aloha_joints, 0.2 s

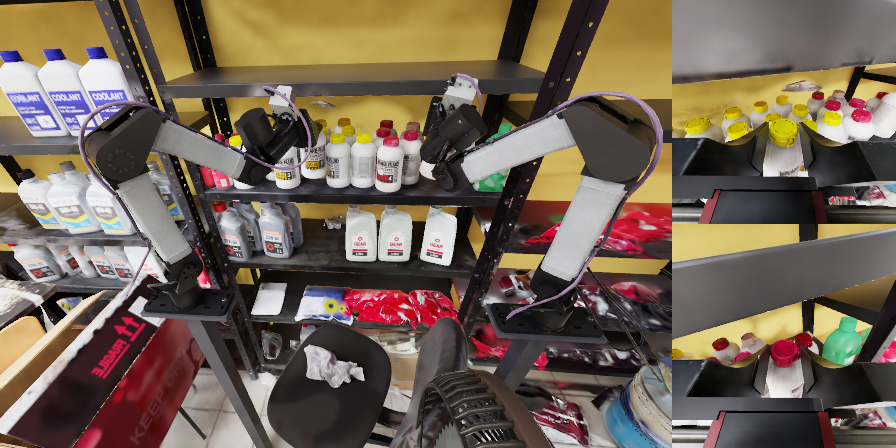R joints 50 92 52 78 69 -27, 363 -224 205, 90 -39 22, -36 -92 -16, 47. L joints -39 85 45 58 -12 5, 386 142 194, 86 -42 29, -43 -90 -1, 48. Camera -416 -8 443, 80 9 -59, 9 -100 -3
[-0.674, 1.487, 0.786, 1.007, -0.212, 0.082, 0.55, 0.871, 1.603, 0.902, 1.361, 1.209, -0.465, 0.54]

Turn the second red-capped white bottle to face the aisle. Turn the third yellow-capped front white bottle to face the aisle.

[-0.661, 1.561, 0.730, 1.118, -0.265, 0.072, 0.38, 0.884, 1.686, 0.840, 1.389, 1.164, -0.469, 0.38]
